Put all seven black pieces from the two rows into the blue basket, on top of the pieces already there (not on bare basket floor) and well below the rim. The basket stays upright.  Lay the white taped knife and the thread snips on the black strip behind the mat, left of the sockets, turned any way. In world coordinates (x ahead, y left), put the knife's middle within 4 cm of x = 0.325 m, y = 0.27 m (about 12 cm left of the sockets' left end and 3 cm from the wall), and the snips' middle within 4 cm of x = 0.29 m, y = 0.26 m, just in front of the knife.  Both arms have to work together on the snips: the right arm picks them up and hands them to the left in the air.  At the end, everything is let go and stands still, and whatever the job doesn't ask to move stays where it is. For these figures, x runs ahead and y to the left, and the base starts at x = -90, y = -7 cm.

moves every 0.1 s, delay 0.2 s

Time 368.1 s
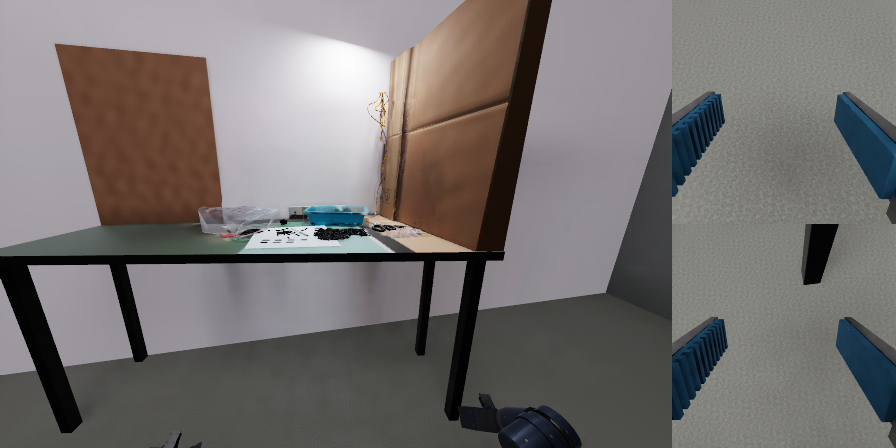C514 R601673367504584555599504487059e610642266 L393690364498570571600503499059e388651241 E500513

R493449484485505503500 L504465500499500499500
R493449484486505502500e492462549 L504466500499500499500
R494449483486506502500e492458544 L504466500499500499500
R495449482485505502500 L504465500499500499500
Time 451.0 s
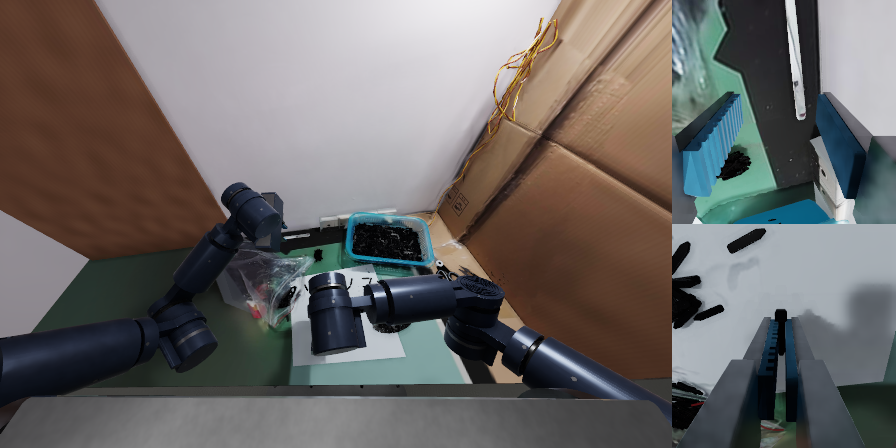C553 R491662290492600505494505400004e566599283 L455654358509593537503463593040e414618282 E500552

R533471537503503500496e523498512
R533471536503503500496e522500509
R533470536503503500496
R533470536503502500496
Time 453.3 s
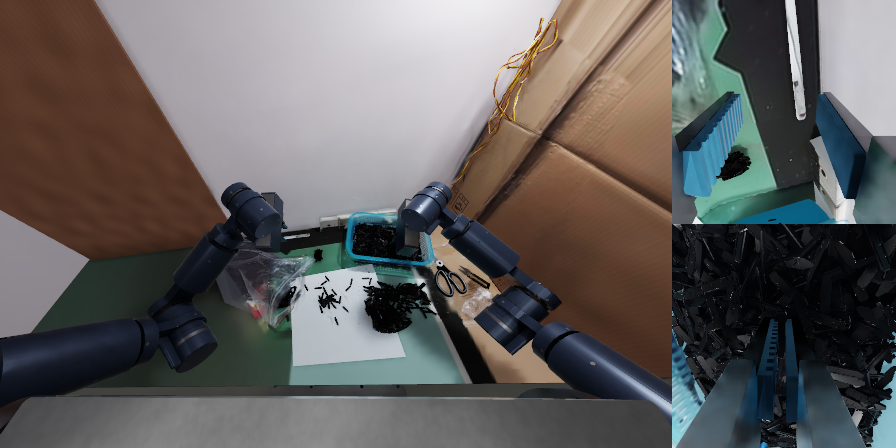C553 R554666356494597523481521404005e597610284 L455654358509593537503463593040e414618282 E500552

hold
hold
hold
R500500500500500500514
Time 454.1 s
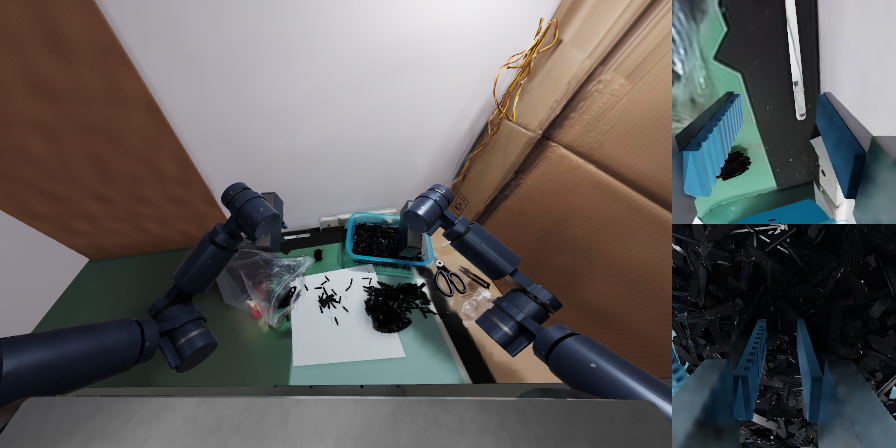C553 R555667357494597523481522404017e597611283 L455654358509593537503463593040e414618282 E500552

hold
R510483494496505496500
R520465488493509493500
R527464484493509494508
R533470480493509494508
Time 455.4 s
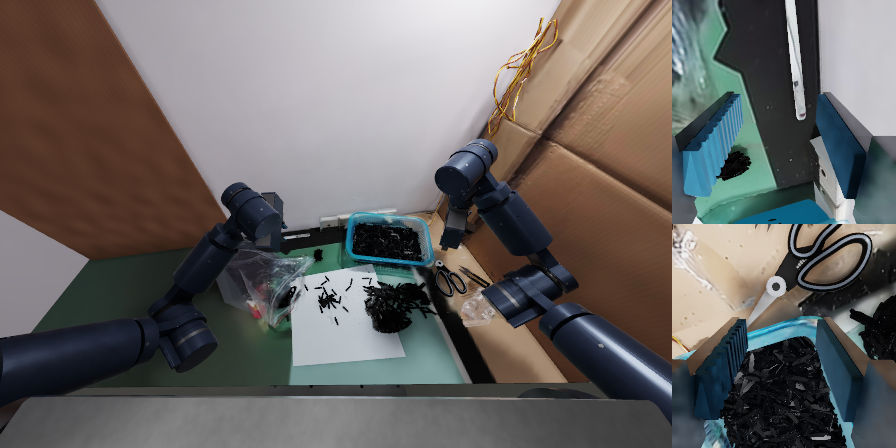C553 R584641339518598498455507411037e602602290 L455654358509593537503463593040e414618282 E500552

hold
R518520497497504498500e509508494
R562563485491512493500e528525479
R598590468487517489500e541535466
R585571465489514489500e533527470
R537529482495506495500e514510487
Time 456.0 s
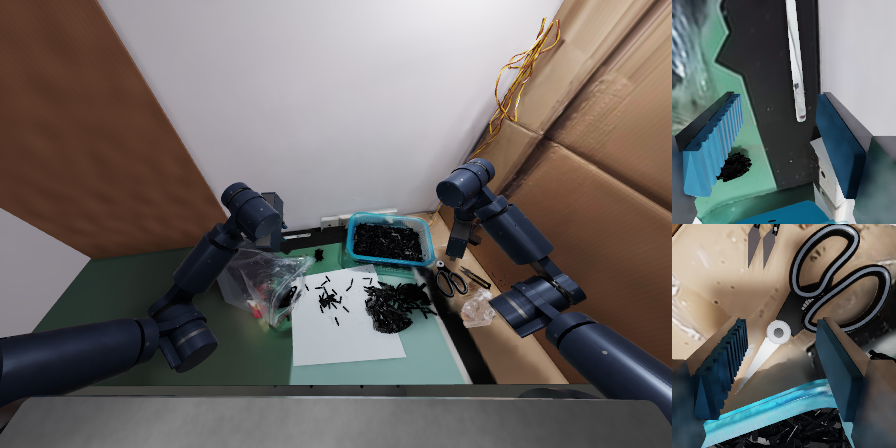C553 R601659334524596487445502417037e608607286 L455654358509593537503463593040e414618282 E500552

R507505496
hold
hold
hold
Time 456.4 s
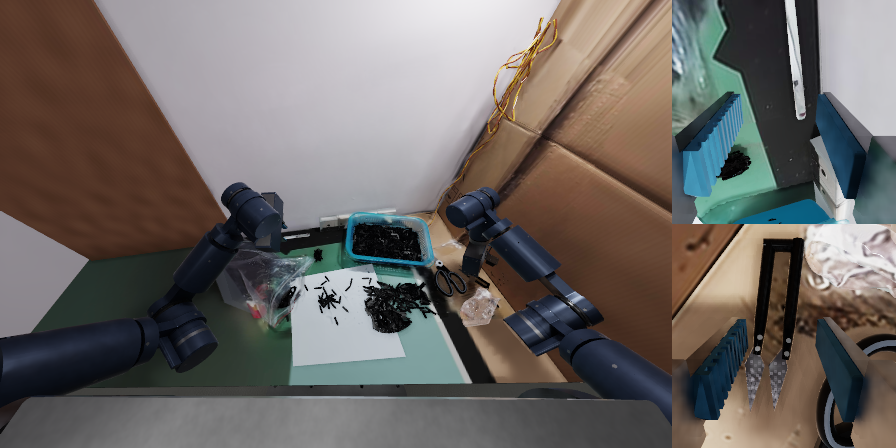C553 R617672326529593477438500422037e615613279 L455654358509593537503463593040e414618282 E500552

R500501501
R501502501
R501501501
R501501501
R501502502
R501502502
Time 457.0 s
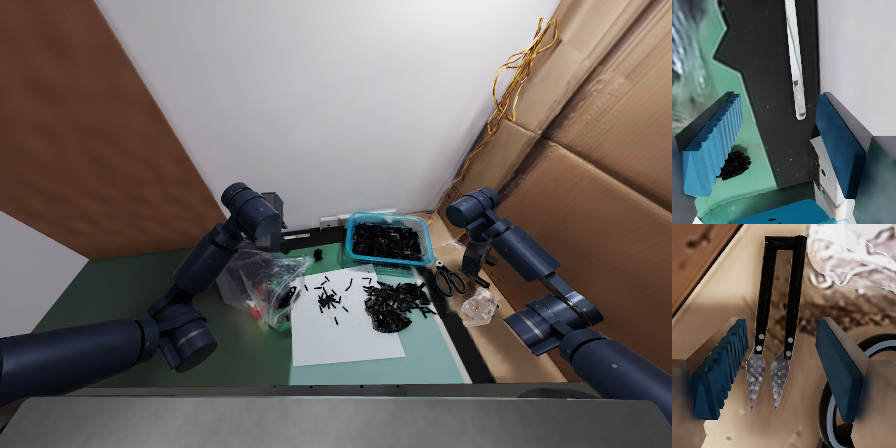C553 R617673327529593477438500422037e615613279 L455654358509593537503463593040e414618282 E500552

R501501501
hold
R500501501
R500502500
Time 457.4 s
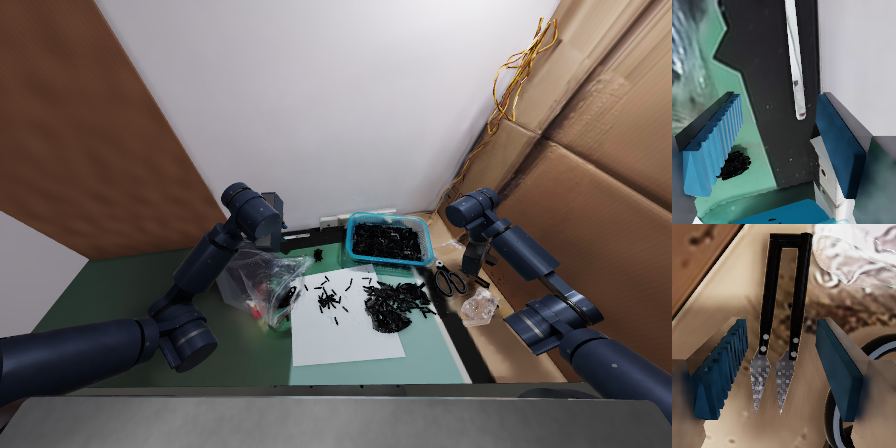C553 R618673327529593478438500422037e615613279 L455654358509593537503463593040e414618282 E500552

R500502500
R500503500
R500502500
R500502500
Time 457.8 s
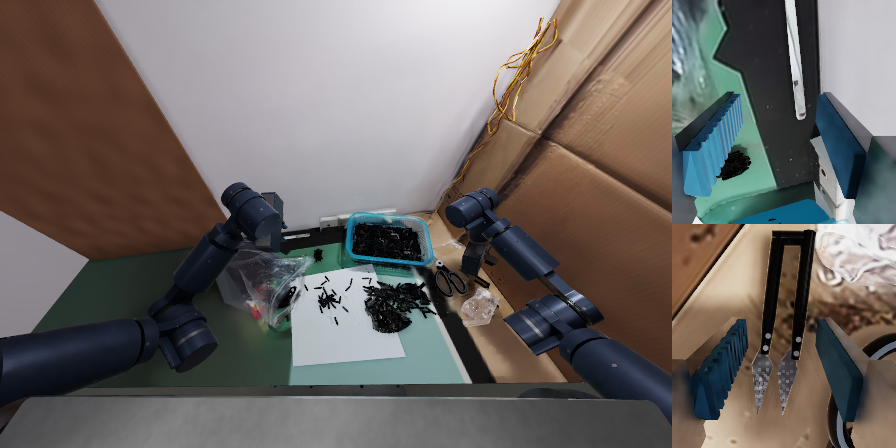C553 R618674328529593478438501422037e615613279 L455654358509593537503463593040e414618282 E500552

R500502500
R500502500
R500503500
R500502500
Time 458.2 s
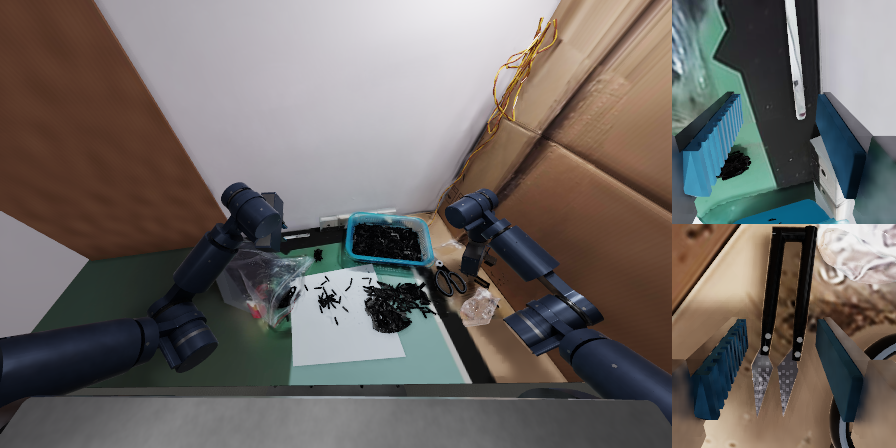C553 R618675327529593478438501422037e615613279 L455654358509593537503463593040e414618282 E500552

R500501500e504498501
R500501500e504498501
R501501500
R500502500
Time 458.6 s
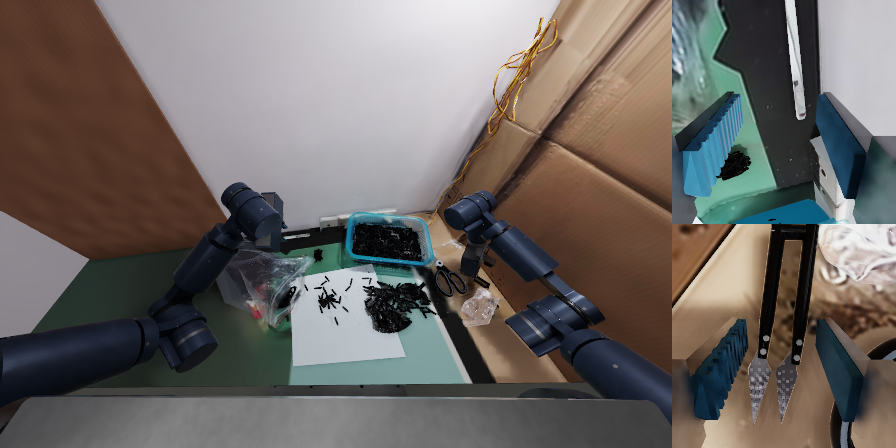C553 R618676327529593477438500421037e616613279 L455654358509593537503463593040e414618282 E500552

hold
R500501501
R500501501
hold
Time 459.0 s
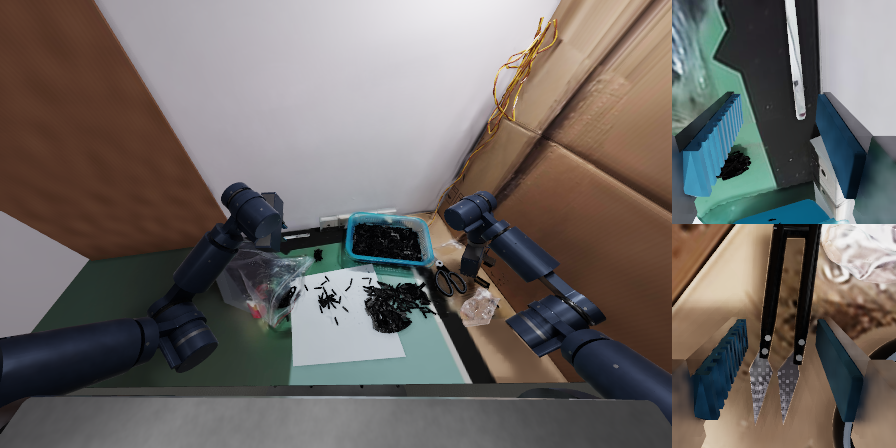C553 R618676327529593478438500421037e616613279 L455654358509593537503463593040e414618282 E500552

hold
R500499500
R500498499
hold
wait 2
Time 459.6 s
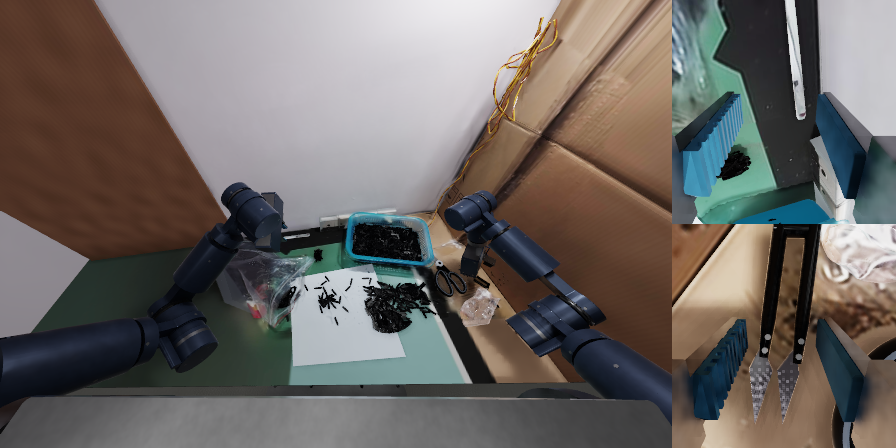C553 R618676327529593478438500421037e616613279 L455654358509593537503463593040e414618282 E500552

hold
R499500501
R499500502
R499500502500500500462
R499500501500500500462
R500500500500500500476
R500500500500500500476
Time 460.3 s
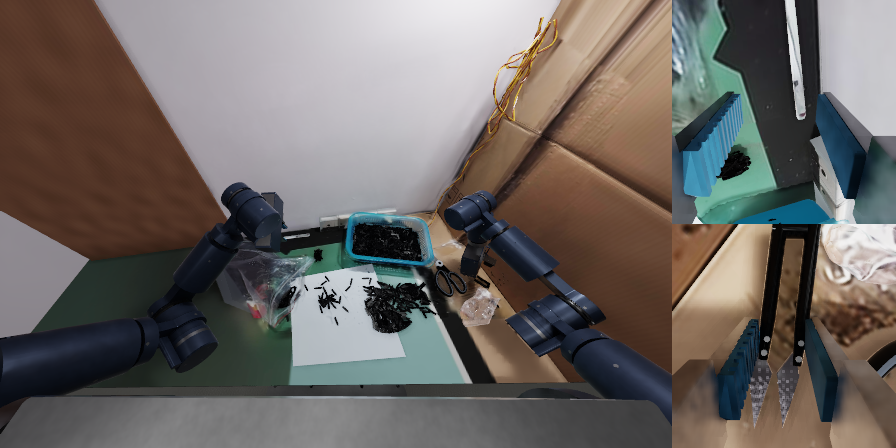C553 R618676328529593478438501422024e616612279 L455654358509593537503463593040e414618282 E500552

R500500500500500500476
R491479499501499500490
R482458498
R469461502507498502490
R458469505512497503490
R455472505513496503490
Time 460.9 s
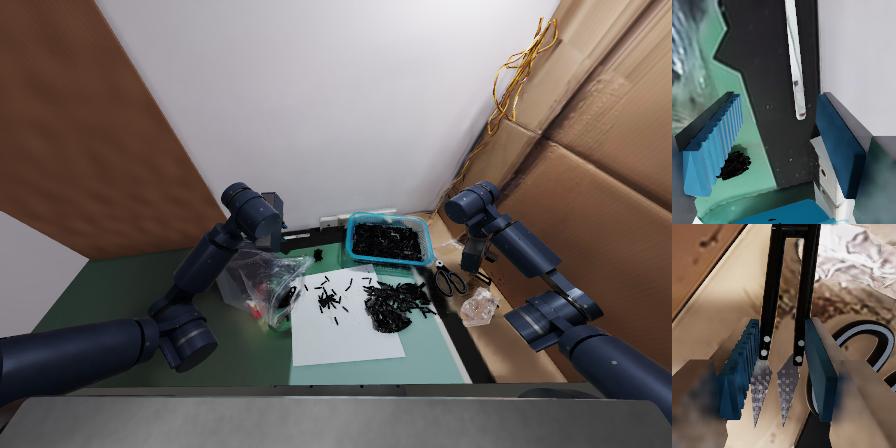C553 R612665328529594481439503421024e614611280 L455654358509593537503463593040e414618282 E500552

R454473504513496504490
R474485502501475503490e505493505
R494497500490454500490e522485509
R502500500488451499490
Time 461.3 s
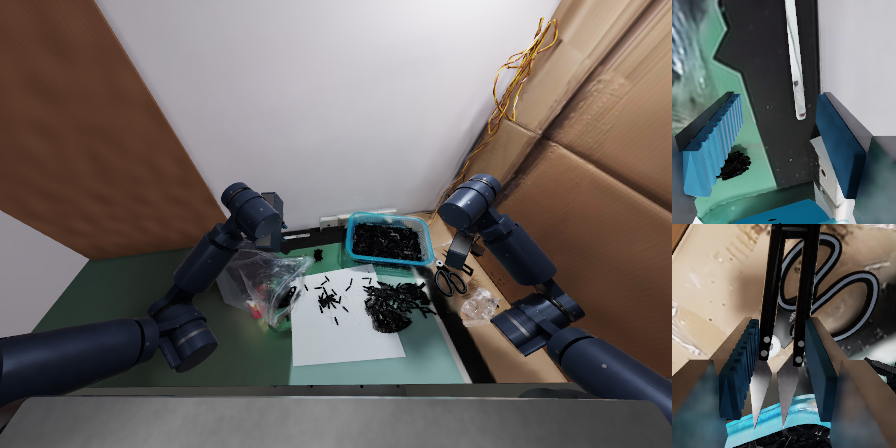C553 R594654330525597499449512415024e609612281 L455654358509593537502463593040e414618282 E500552

R501500501488451500490
R501499500487450500490
R501499500488450499490
R500500500488450500490
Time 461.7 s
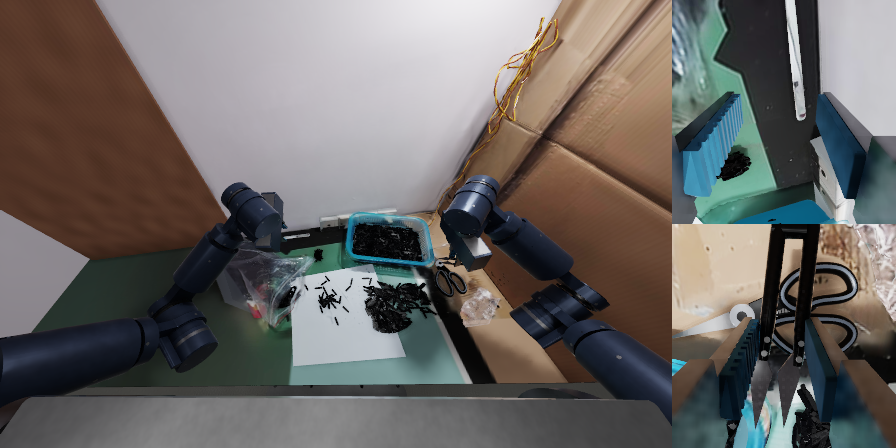C553 R593654329525597500523494403024e617607284 L455654358509593537503463593040e414618282 E500552

R501500500487451500490
R501499500488451499490
R500499501488450499490
R500500501487451500490
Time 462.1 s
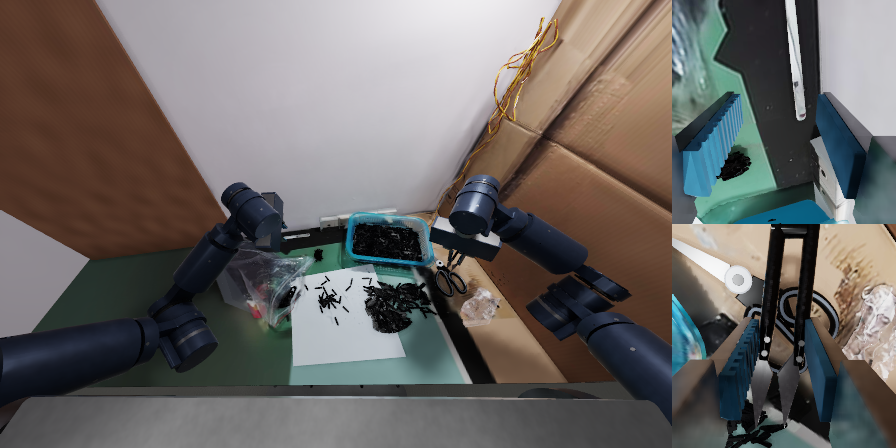C553 R593653329525597500589478460024e623600286 L455654358509593537503463593040e414618282 E500552

R500500500488451500490
R500499500494473500490
R501499500499496500490e498503499
Re497505499
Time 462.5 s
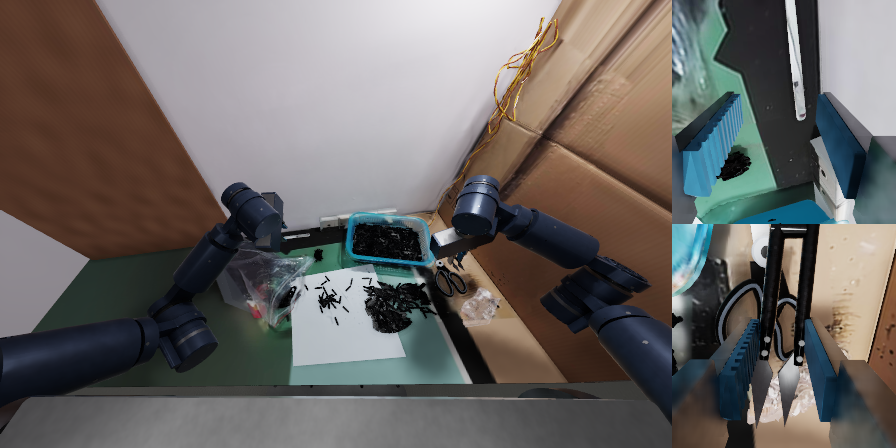C553 R593653328524597500594476525024e626596287 L455654358509593537503463593040e414618282 E500552

hold
hold
hold
R479488503504494500490 L517486497501507499500
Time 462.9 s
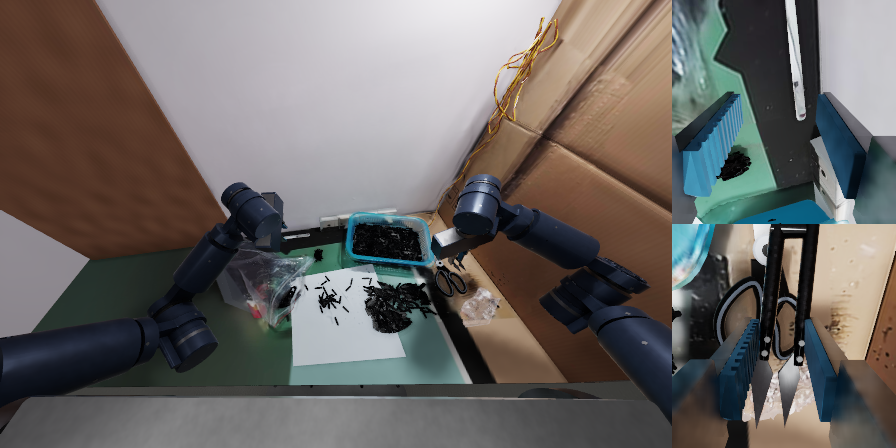C553 R593653328524597500594477524024e625596288 L455654358509593537503463593040e415618282 E500552

R459475505509488500490 L533472493502515498500
R453471505510487500490 L538468492502517498500
R454472504510487500490e467498510 L538468492502517498500
R453472505510487500490e465499508 L538467493502517498500
R453472505509487500490 L538467493502517498500e506478517
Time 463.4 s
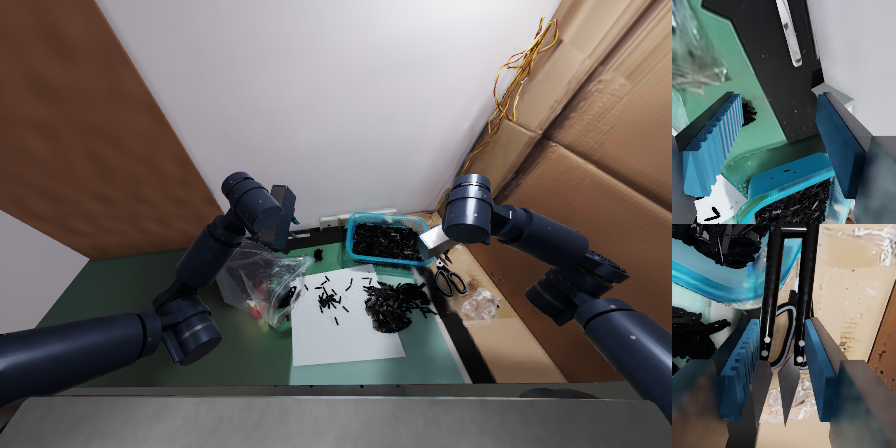C553 R577643330523596515589473536024e617594292 L468643355519591536521460589040e418613286 E500552

R452471505510487500490 L538467492502517497500e504476518
R453471504510487500490 L538467492502517497500
R453471504510487500490e464492503 L538467492502517498500
R452471504510487500490e462495500 L538466492502517498500
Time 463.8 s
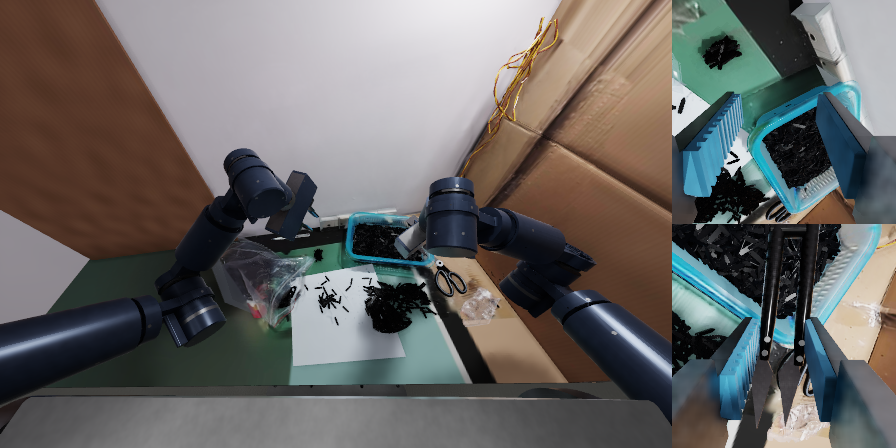C553 R557632332519592533581466548024e602591296 L484629351531590531542457580040e422604292 E500552

R452471504510487500490 L538466492503517498500e505467517
R453471504510487500490 L538466492503517498500e503464517
R452471504510486500490 L538466493502518498500
R452471504510486500490e466496493 L538467492502517498500
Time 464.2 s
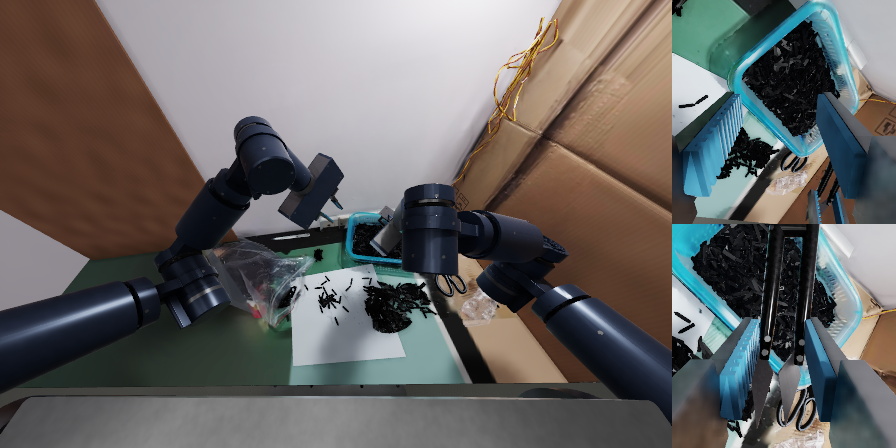C553 R537619335511586550570458558024e588586297 L501615347541588525560453565040e427592297 E500552

R473483502505493500490e479502494 L522480495501509498500
R494497499 L505494499e496492504
Le494496504
hold
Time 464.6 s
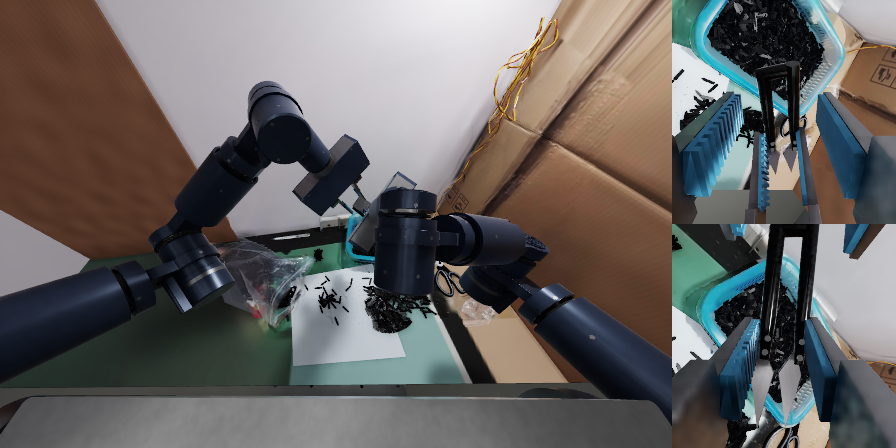C553 R522610337503580560560450563024e578583296 L513604344548586518570450551040e431580300 E500552

hold
hold
R496495496
R493490492
R491487494
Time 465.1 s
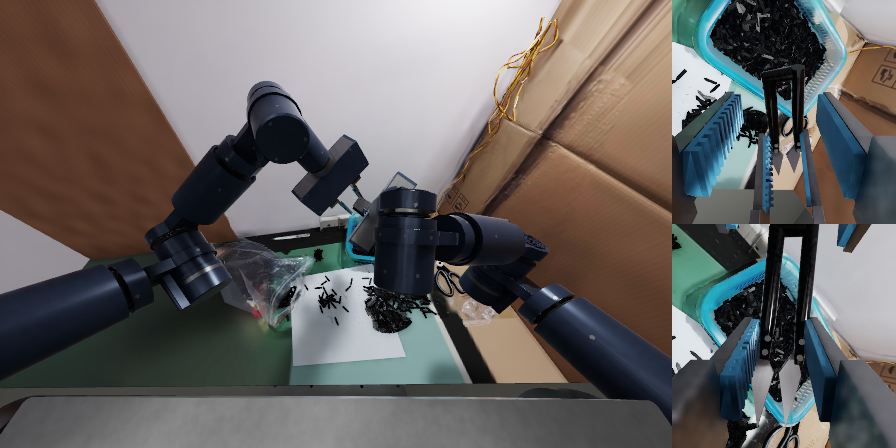C553 R522609337504580560560450563024e577583296 L513605344548586518570450552040e430580301 E500552

R491486496
R494490497
R497495498
R498498500
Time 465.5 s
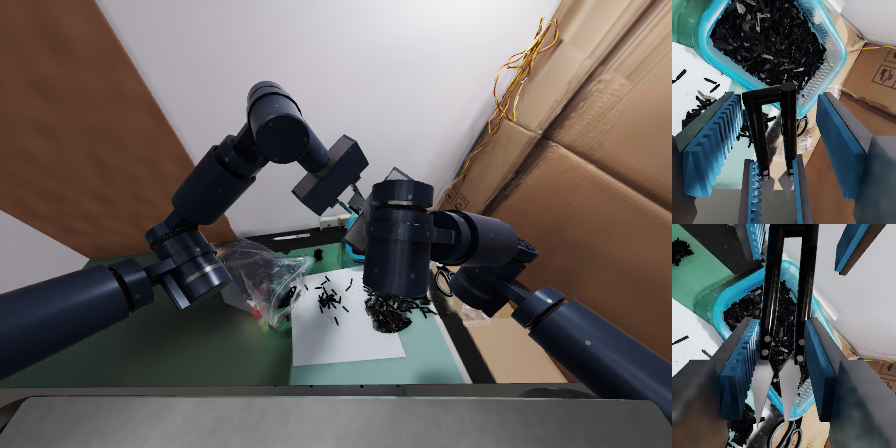C553 R519604334503580559560451563024e571582294 L513605344548586518570450552040e430580301 E500552

R499499500
hold
hold
hold
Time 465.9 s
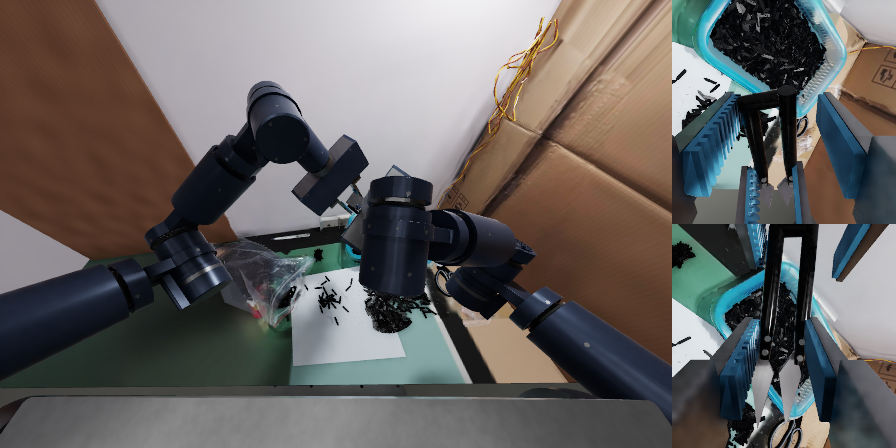C553 R518604334504580559561451563024e570582294 L513605344548586518570450552040e430580301 E500552

L500500500500500500460
L500500500500500500460
L500500500500500500478
L500500500500500500478
L500500500500500500478
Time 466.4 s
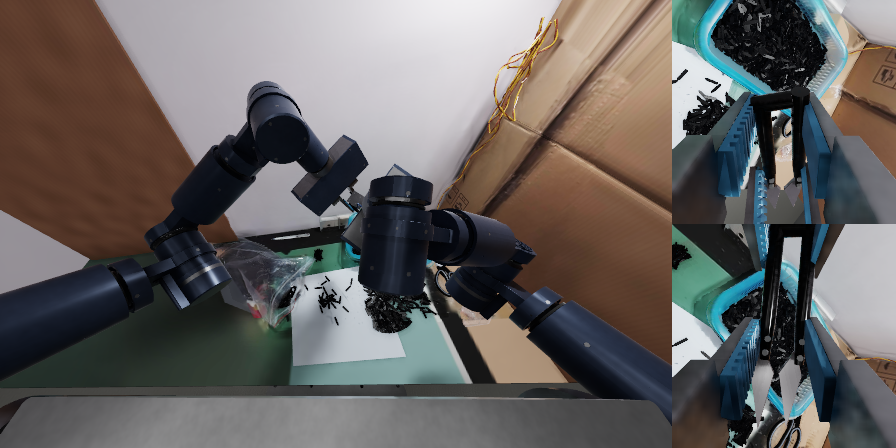C553 R519603335504580560561451562024e570582294 L512605344548586518570451552022e430580301 E500552

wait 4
R500500500500500500521
R500500500500500500521
R500500500500500501515
hold
hold
hold
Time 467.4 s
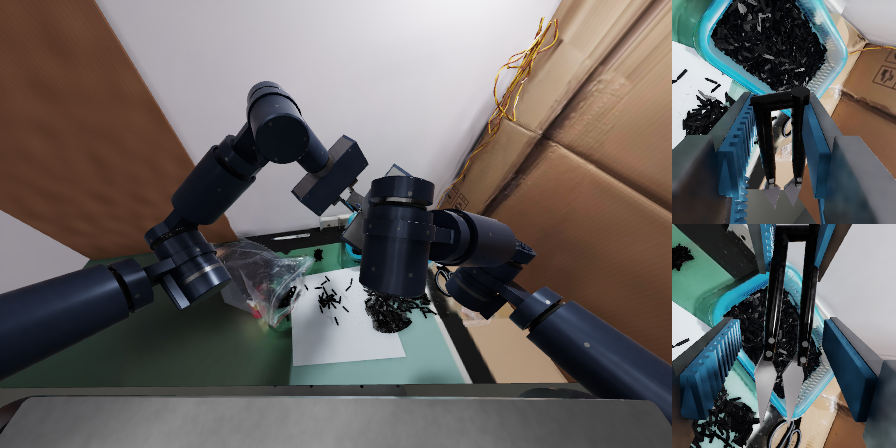C553 R518603334503580560561451562044e570582294 L512605344548586518570451552022e430580301 E500552

R501494496
R502487491
R508483487
R515480485
R510488491
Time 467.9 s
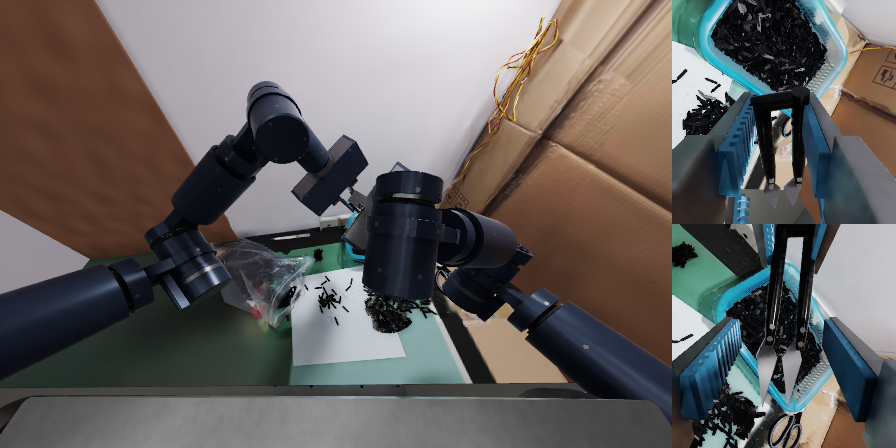C553 R520600331503580559561451563044e568582293 L512605344548586518570451552022e430580301 E500552

R502498498
hold
hold
L494507506499496499490e497506499
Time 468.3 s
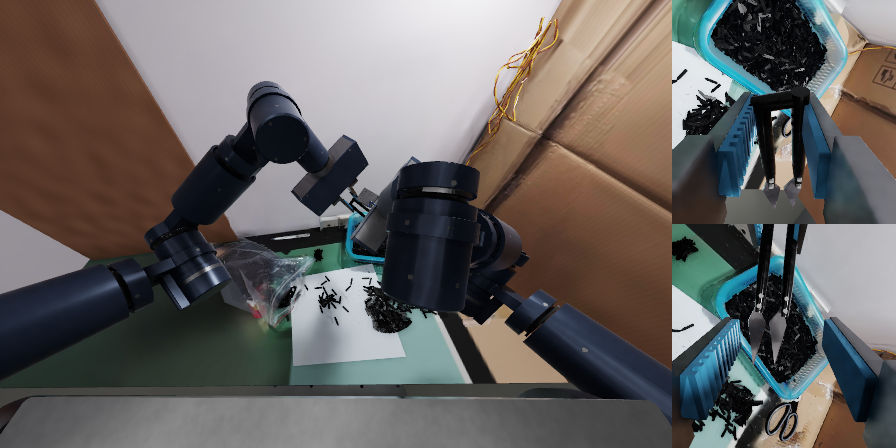C553 R523596328503580559561451563044e567582293 L512605344548586518570451552022e429582301 E500552

L477529521494485498490e488523497
L453558535489472498490e478541492
L429583539486463498490e470556484
L411600532485458500490e465563475
L399606518486458503490e464560468
